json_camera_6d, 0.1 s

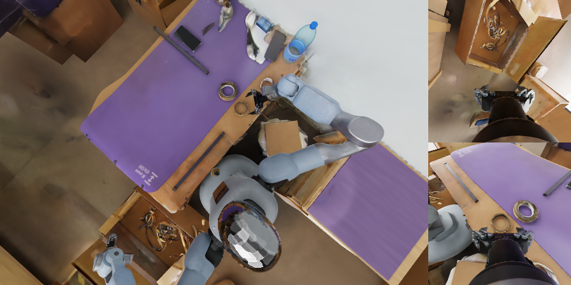R 195 -220 1084, -50 14 86, -15 -99 8, 103. L -564 553 954, -54 26 80, -17 90 -40, 103. Camera 1739, 0 -8 -100
{"right": {"position": [0.195, -0.220, 1.084], "rotation": [-0.856, 0.092, -0.509, -0.151, -0.986, 0.076], "gripper": 0.103}, "left": {"position": [-0.564, 0.553, 0.954], "rotation": [0.824, 0.355, 0.441, -0.172, 0.899, -0.402], "gripper": 0.103}}

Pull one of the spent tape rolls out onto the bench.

{"right": {"position": [0.175, -0.212, 1.106], "rotation": [-0.857, 0.094, -0.507, -0.157, -0.984, 0.083], "gripper": 0.103}, "left": {"position": [-0.564, 0.553, 0.954], "rotation": [0.824, 0.355, 0.441, -0.173, 0.899, -0.402], "gripper": 0.103}}
